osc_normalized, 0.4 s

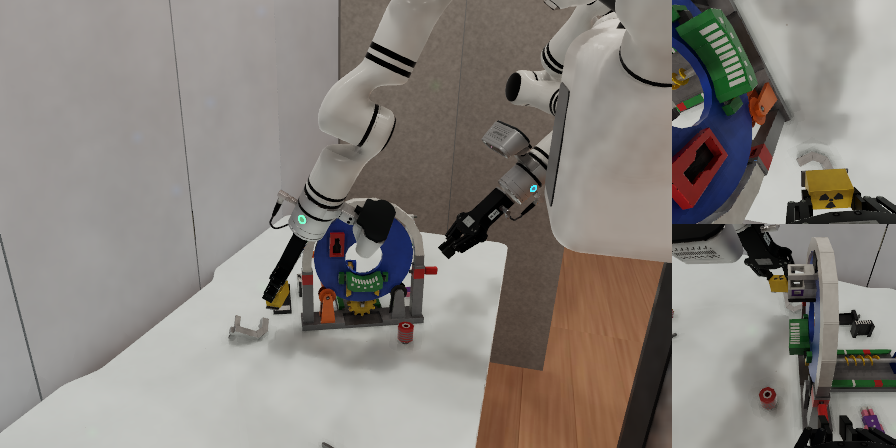R 218 -92 137, 62 33 -71, 45 -89 -2, 15. L 463 92 114, 48 -16 -86, -5 98 -21, 40. Camera 117 763 515, 32 -88 -37, -94 -34 0

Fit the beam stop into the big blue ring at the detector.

[0.000, 0.000, 0.000, 0.000, 0.000, 0.000, 0.55, -0.097, -0.015, -0.041, -0.344, 0.080, 0.304, 1.00]
